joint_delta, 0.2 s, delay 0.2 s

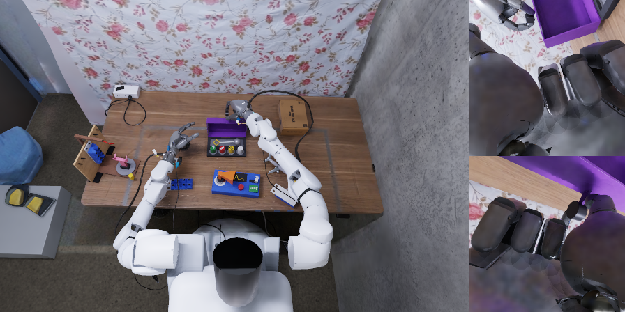R joints -6 -18 -55 -62 -27 -9 13, 753 28 144, 17 34 -92, -98 5 -17, 28, tips -58 -145 228, -56 -182 231, -21 -142 134, -1 -145 130, 17 -146 120. L joints 50 33 23 -79 -39 -12 -2, 631 174 160, 27 -96 -1, 86 24 -45, 95, tips -89 115 213, -94 232 210, -35 150 115, -16 152 116, 7 158 113. Camera -142 16 1306, 49 -2 -87, 0 -100 2

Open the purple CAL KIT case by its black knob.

R499499499500500500499493
